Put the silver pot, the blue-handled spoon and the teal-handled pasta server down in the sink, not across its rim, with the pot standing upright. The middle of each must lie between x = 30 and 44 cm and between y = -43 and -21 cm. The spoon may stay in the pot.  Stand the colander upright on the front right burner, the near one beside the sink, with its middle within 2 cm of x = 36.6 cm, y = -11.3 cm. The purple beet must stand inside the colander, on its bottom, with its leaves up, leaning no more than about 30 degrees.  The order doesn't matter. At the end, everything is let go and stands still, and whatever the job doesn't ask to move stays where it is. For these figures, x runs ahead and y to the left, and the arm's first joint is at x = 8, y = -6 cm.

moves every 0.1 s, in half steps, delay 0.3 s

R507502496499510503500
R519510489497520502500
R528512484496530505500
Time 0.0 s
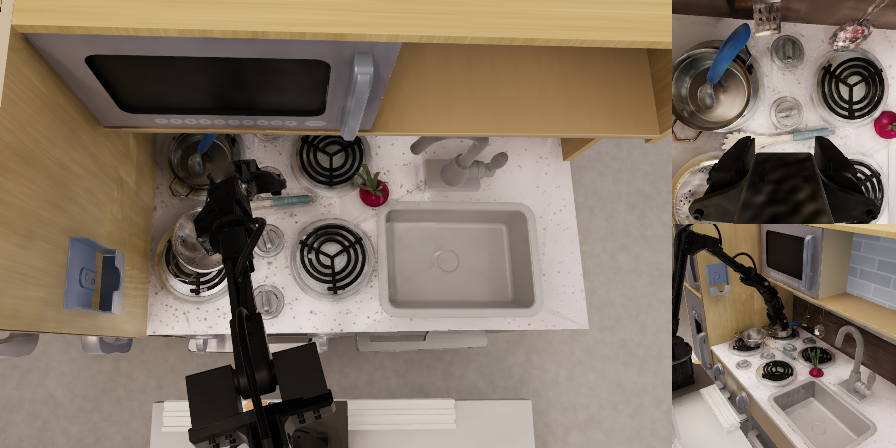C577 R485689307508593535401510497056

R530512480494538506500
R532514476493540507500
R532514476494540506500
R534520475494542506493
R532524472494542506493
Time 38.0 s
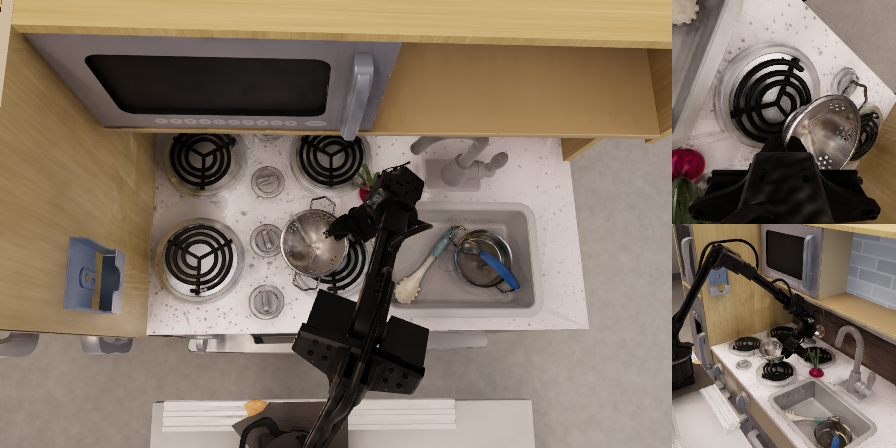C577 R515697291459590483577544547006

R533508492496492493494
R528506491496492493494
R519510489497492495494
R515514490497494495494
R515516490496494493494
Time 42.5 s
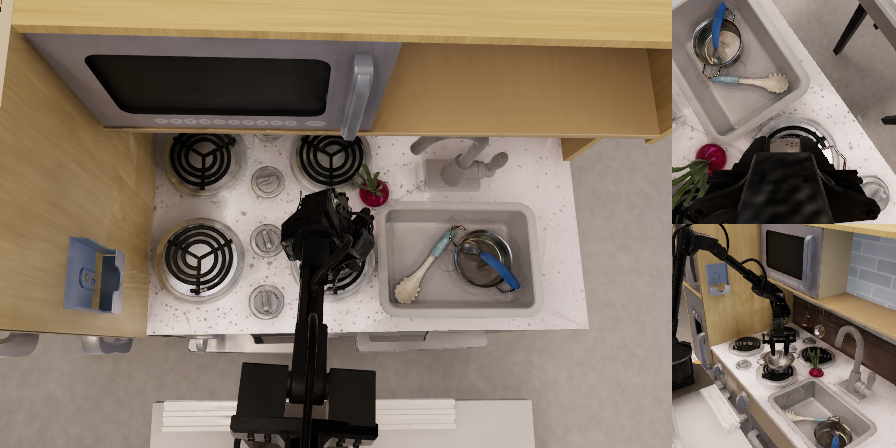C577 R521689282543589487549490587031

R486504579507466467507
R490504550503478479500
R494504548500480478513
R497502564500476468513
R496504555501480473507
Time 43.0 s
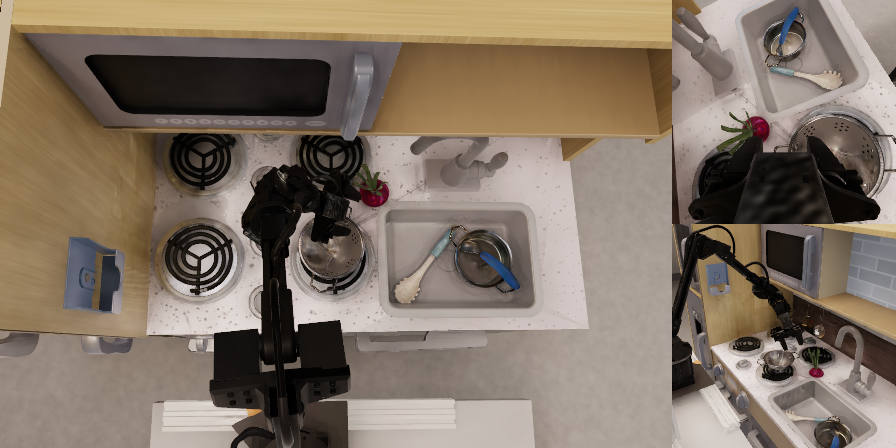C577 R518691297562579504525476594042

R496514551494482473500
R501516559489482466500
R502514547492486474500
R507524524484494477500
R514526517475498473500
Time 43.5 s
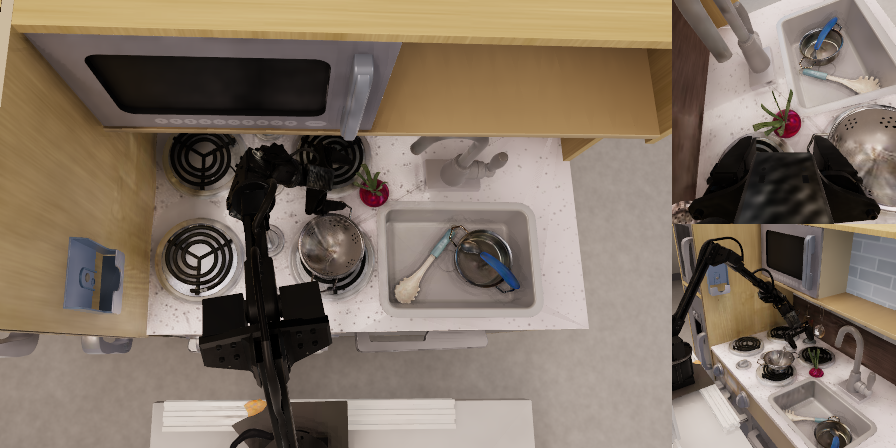C577 R517692311575565511509473596054

R512518514483496478500
R514518503483500482500
R515512497483502482500
R513514498486502486500
R514510500488500489500
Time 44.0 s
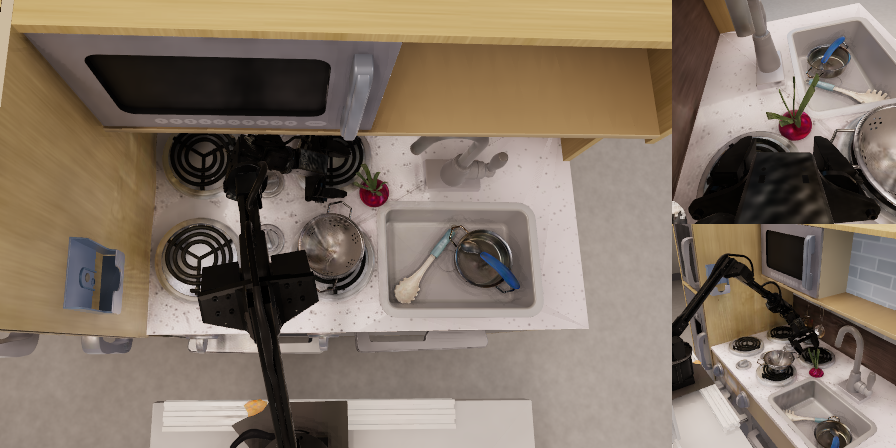C577 R518698313583555500508488599054

R516504502492500488500
R516502499493500490500
R516502499492498491500
R519502499492500491500
R521502498493500490500
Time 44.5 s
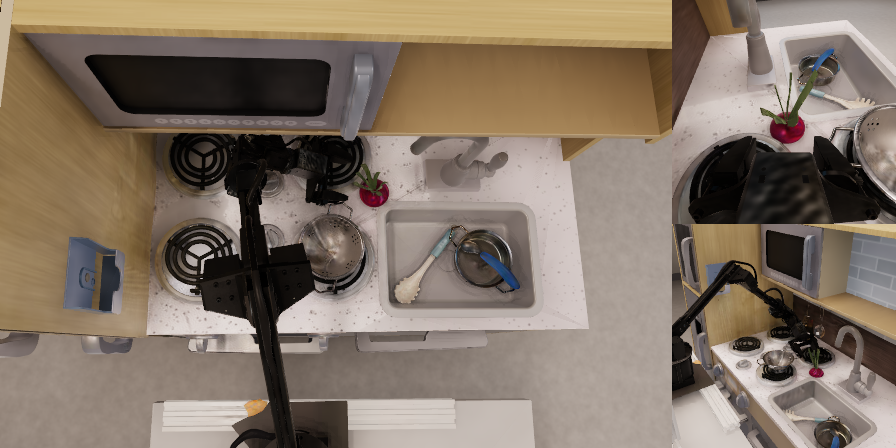C577 R519702312586551493511495599054

R517500500496500491500
R514496503497498492500
R511494505498496494500
R508492504498496494500
R509492506498496494500
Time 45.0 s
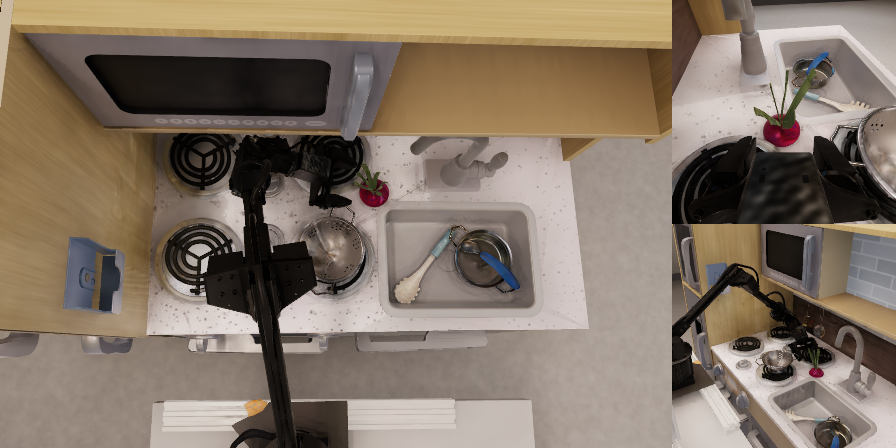C577 R521703311587549489513499599054

R511492505498496494500
R509492503500496493500
R509492503500496493500
R511492505498496494500
R510492508498496494500
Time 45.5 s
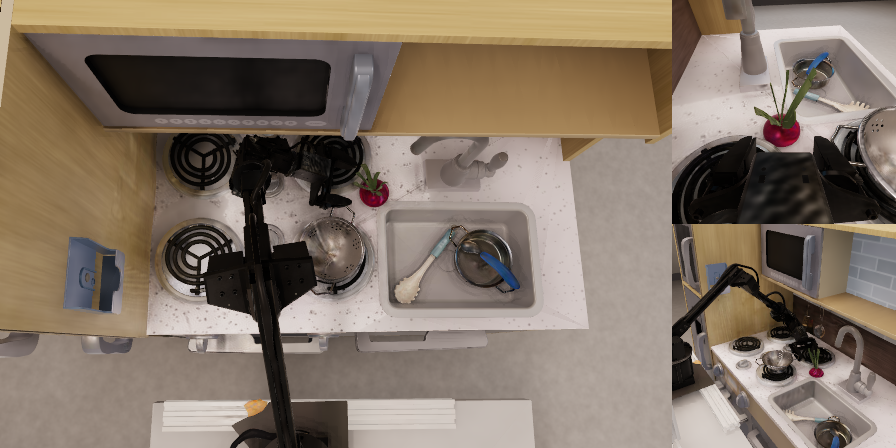C577 R521703311587549489513500599054

R509492506500496493500
R509492503500496493500
R509492503498496494500
R511492505498496494500
R531494506500496493500
R547498505500496493500
R560500503500496493500
R563502501501496494500
R545500499498498494500
R537496502498496494500
R537496504500494493500
R527496504498494494460
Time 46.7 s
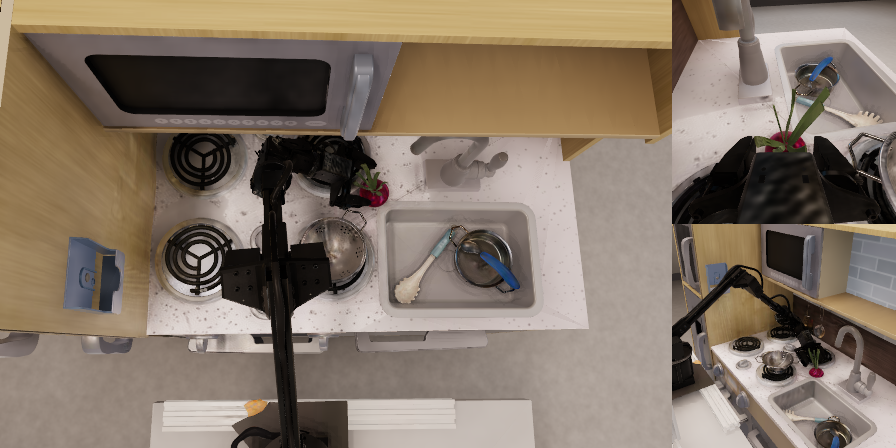C577 R531704310586549487515499599054

R519494504498494494460
R512496507498494494460
R507494507498492494475
R509494506500492493476
R509494506498494494477
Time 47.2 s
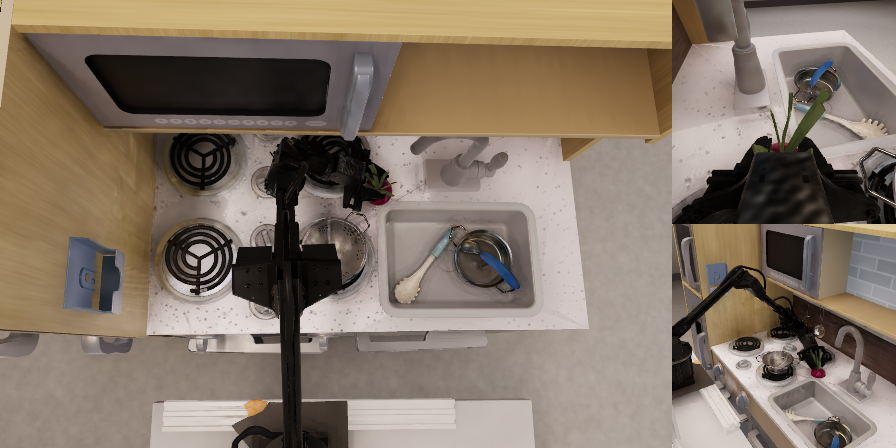C577 R534704310587548487515499599024

R509494506498494494477
R507486507501494494490
R506476508501494494490
R502464513498494494490
R498456516498494494490
R500462514501494494490
R503476508501496494490
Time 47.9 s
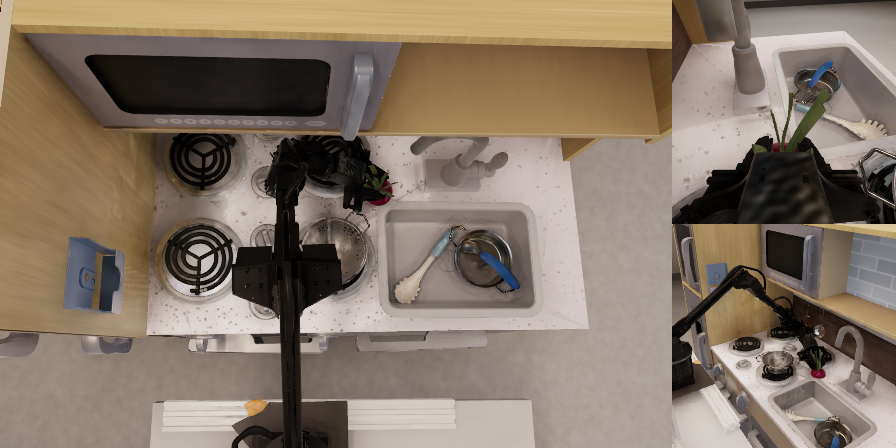C577 R534704310587548488514501599023

R503486505501496494490
R503488505501496494490
R504486507501496494490
R503486508501496494490
R504486507501496494490
R503488505499496496490
R503488505501496494490
R504488507501496494490
R504486507501496494490
R503488505501496494490
R503488505499496496490
R503486508499496496490
R497466492501496494490
R489446476501496494490
R480424456501494494490
R470418438502494496490
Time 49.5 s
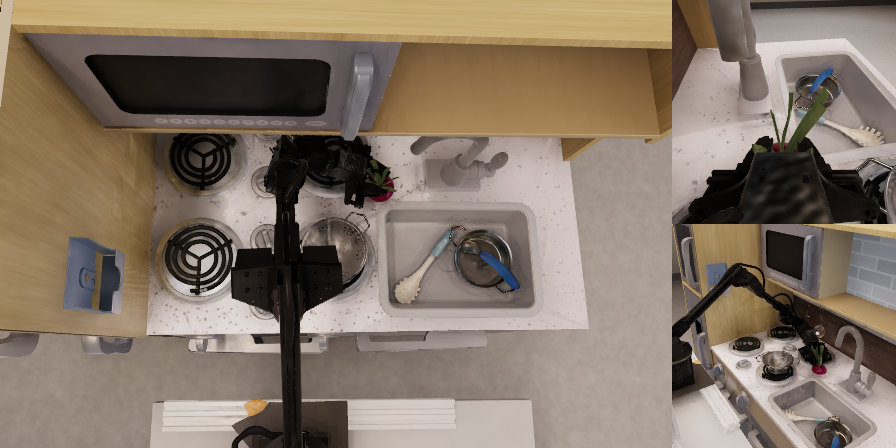C577 R534700310587548488513501599023

R458442441502496496490
R450468451504496495490
R444490453
R444498449
R449500453
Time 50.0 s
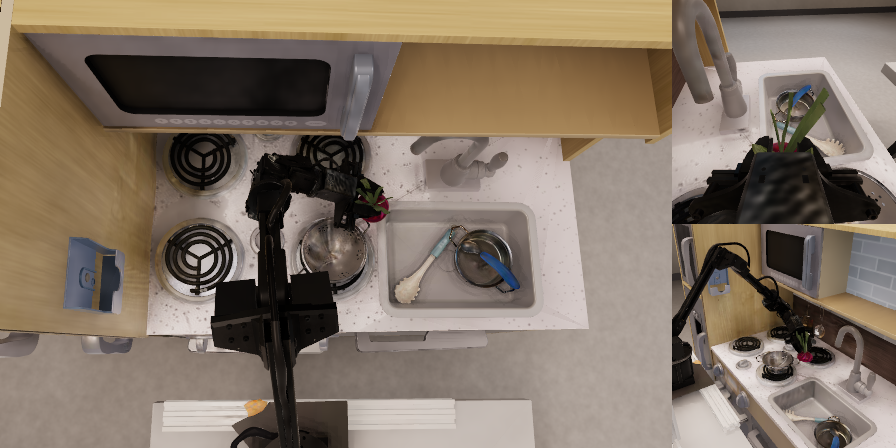C577 R527687297589545491511500599023

R456500460
R472498476
R485510488
R493520493
R496524491
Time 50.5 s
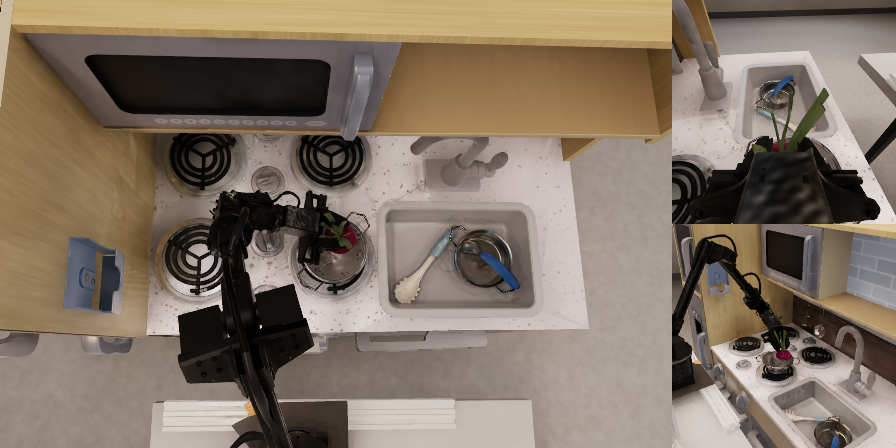C577 R516689287589545492509500600023

R496522491
R497522492
R498516497
R498514497
R499516498
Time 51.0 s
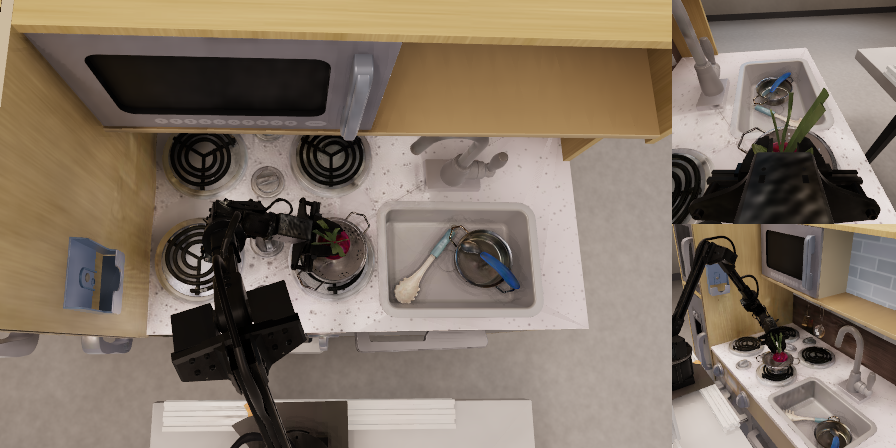C577 R515692285589545492510498599023

R499518498
R499516498
R498508501500500500515
R498504501500500500515
R500504500500500500512
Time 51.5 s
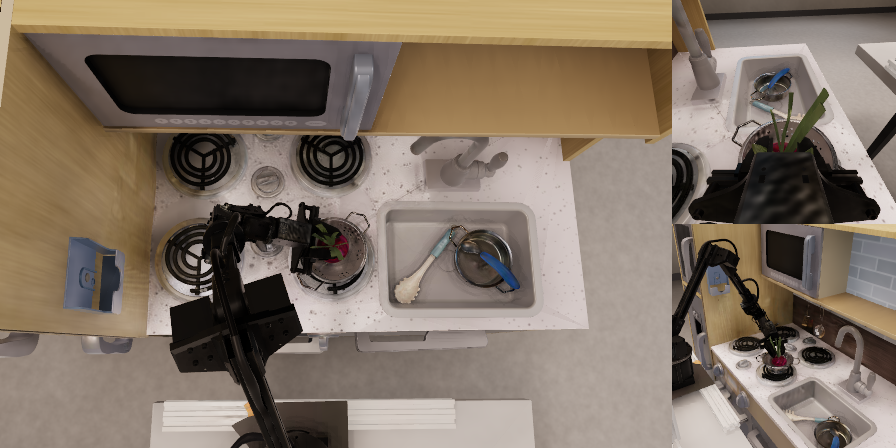C577 R515695285589544491510499599023

hold
hold
hold
hold
hold
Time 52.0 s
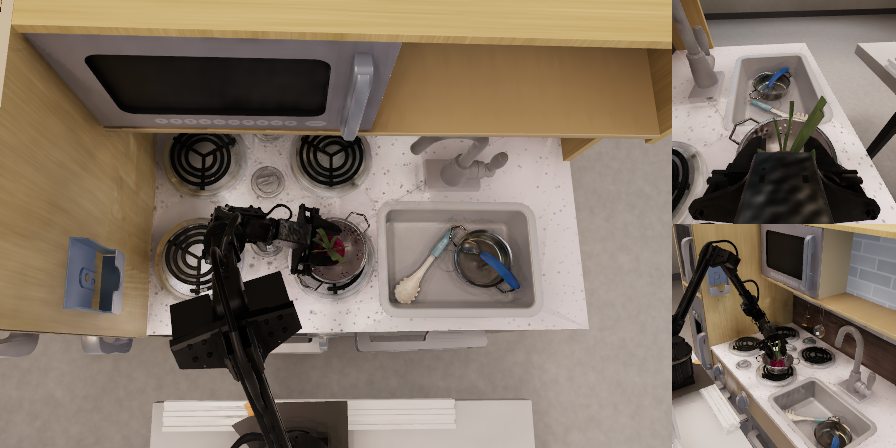C577 R515696284589544490511500599036

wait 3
R491494501
R484490501
R469480504500500500515
R457472507500498500515
R448460509500498500512
R442448510500498500506
R450444512
R460448508
R478466503
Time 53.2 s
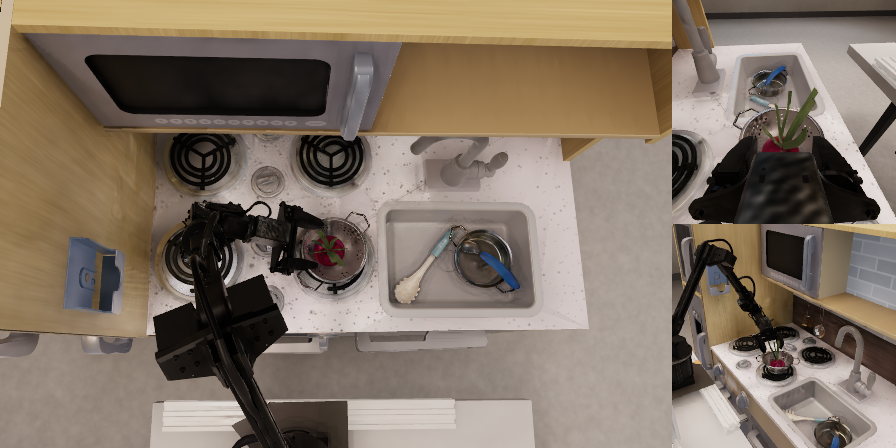C577 R505690285589544489511501599054

R491484501
R497490499
R497492499
R500492500
R499492498
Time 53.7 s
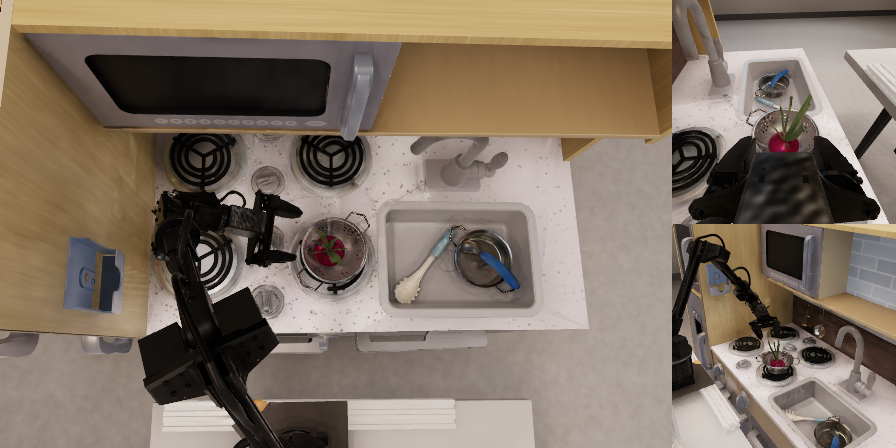C577 R500685286589544491510500599054

R499492498
R500492500
R500492500
R497492499
R499492498
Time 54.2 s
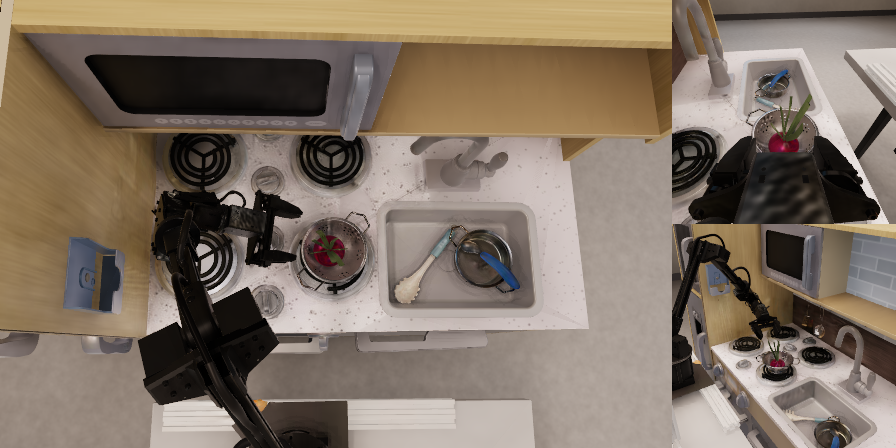C577 R500685286589544491510500599054

R499492498
R497492499
R500492500
R499492498
R497492499
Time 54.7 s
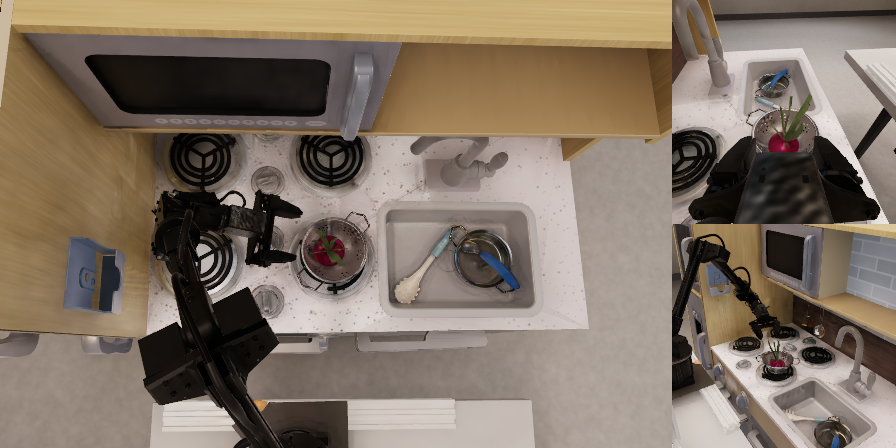C577 R500685286589544491510500599054

R500492500
R500492500
R499492498
R499492498
R500492500
R500492500
R499492498
done
